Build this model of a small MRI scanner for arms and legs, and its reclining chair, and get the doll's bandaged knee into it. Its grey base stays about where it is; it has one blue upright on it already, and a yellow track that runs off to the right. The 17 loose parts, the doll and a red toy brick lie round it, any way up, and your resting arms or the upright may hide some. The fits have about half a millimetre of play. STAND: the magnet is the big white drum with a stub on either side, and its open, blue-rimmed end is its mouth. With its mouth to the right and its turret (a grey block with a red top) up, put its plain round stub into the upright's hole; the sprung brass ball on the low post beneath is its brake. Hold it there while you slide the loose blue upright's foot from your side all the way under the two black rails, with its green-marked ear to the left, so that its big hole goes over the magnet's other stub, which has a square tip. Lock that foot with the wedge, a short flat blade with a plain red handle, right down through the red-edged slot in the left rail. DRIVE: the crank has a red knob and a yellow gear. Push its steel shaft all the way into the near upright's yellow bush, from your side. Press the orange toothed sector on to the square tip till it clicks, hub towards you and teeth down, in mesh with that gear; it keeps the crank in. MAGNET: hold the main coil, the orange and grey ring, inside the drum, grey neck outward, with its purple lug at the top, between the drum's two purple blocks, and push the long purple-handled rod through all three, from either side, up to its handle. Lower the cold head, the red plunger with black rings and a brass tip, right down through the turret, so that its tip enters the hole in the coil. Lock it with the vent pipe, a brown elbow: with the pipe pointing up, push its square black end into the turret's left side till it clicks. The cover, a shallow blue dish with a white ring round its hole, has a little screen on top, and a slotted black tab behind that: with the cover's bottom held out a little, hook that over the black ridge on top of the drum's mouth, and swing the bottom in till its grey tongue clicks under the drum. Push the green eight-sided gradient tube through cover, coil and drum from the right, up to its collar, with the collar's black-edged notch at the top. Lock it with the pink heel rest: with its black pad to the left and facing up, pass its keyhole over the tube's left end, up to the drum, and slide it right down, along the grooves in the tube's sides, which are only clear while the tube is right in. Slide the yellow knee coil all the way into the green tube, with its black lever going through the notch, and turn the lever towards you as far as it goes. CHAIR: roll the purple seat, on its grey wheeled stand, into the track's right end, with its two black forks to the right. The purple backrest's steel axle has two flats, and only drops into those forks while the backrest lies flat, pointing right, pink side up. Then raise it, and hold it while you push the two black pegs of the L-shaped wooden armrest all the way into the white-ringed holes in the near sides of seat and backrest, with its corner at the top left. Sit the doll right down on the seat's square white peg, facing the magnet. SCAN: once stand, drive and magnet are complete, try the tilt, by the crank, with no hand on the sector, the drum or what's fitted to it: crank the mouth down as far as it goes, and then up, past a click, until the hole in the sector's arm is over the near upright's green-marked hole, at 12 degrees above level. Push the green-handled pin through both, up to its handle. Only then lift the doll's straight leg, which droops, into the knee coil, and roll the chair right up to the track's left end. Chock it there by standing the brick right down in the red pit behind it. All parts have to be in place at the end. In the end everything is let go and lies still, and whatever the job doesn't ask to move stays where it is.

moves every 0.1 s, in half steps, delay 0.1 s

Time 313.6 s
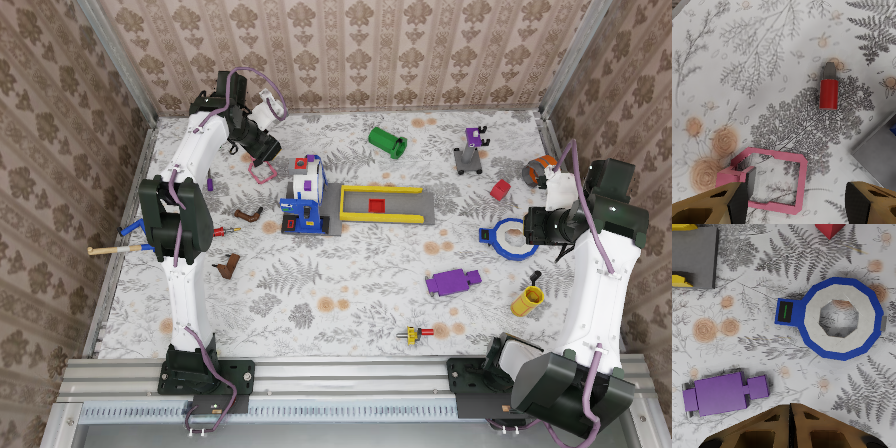C561 R589686349492587549600509500000 L453707423533586538568506427046

L540570490489510495500
L540570490489508495500
L539566488489508495500
L537562487491508496500
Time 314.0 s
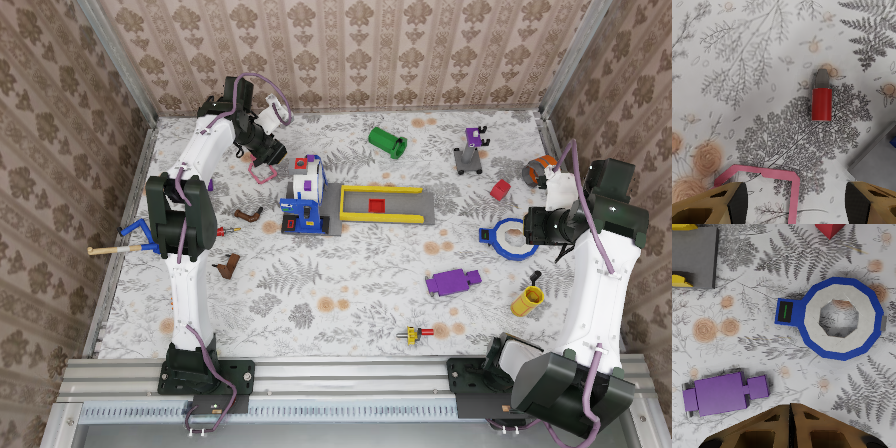C561 R589686349492587549600509500000 L455712424535586536567505426046

L531554486490506498500
L529550485490506498500
L529550485490506498500
L529548485491506496500
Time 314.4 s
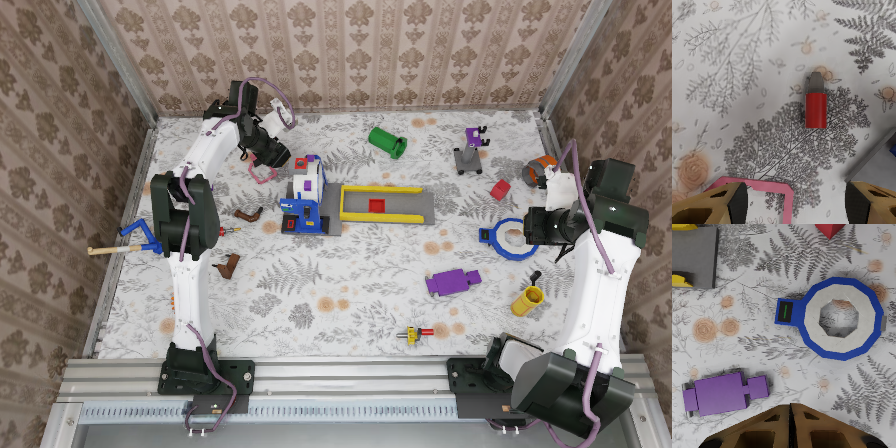C561 R589686349492587549600509500000 L457716424536586535566504425046

L531550486491506496500
L531552486488506497500
L528552482488504497500
L526546482490504498500
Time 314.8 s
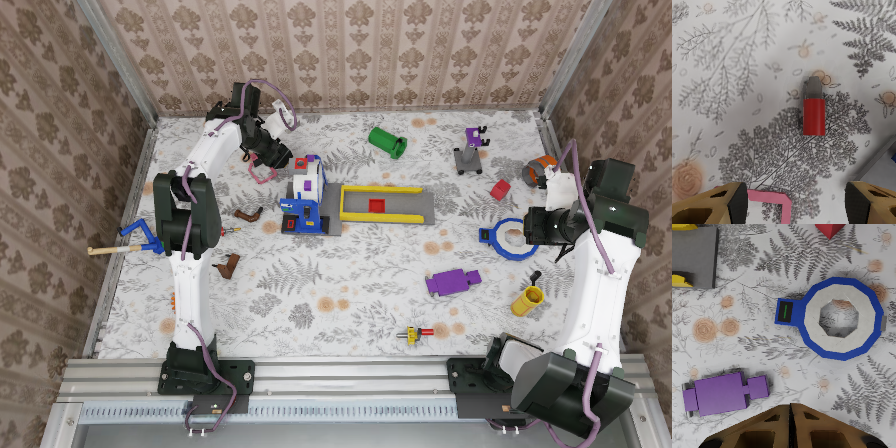C561 R589686349492587549600509500000 L458718425537586535565503424046

L524534483493504497500
L523532484493504497500
L522530482492504498500
L520530481490504498500
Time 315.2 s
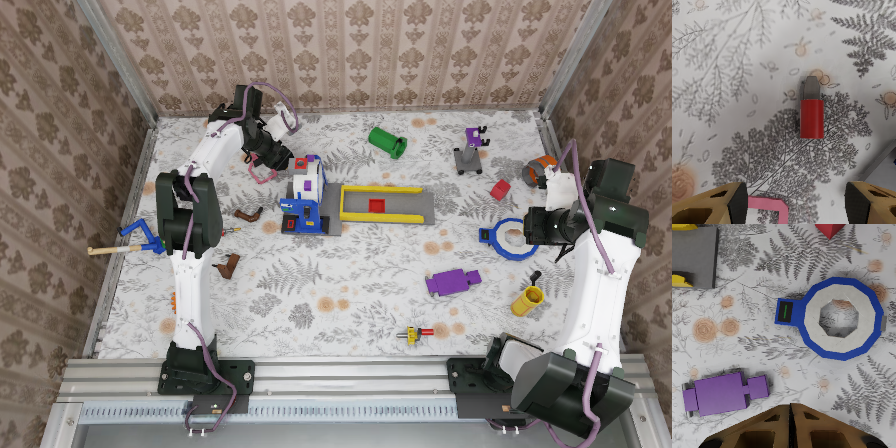C561 R589686349492587549600509500000 L459719425537586534565502424046

L517528484492502498500
L512522488494500499500
L503516493
L500508500
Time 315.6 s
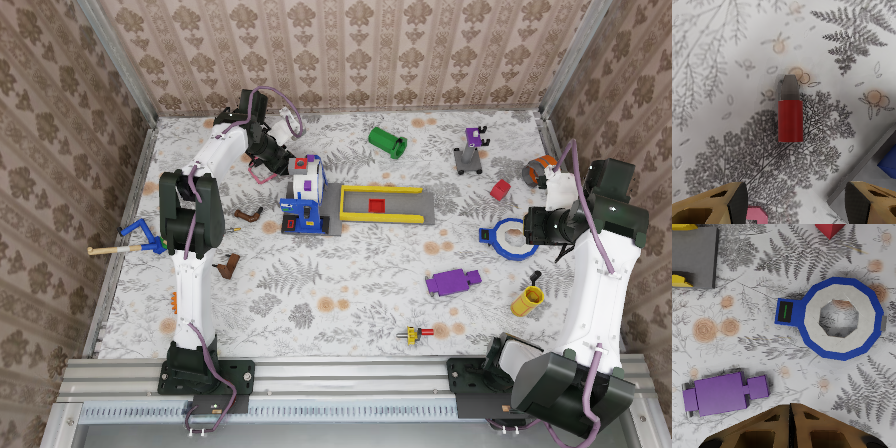C561 R589686349492587549600509500000 L462723422538587531563499423046

hold
hold
hold
hold
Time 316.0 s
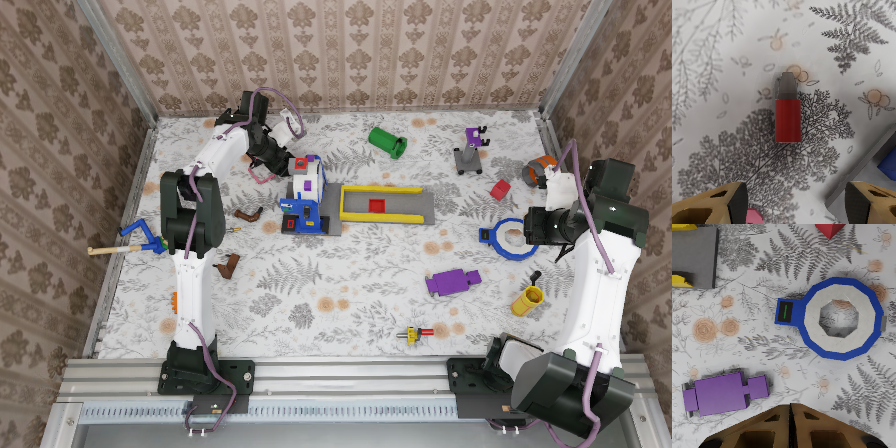C561 R589686350492587549600509500000 L462723422538587530564499423045

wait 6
L503512508500502500500
L509528513
L514538518
L518532522
L518510522505504498500
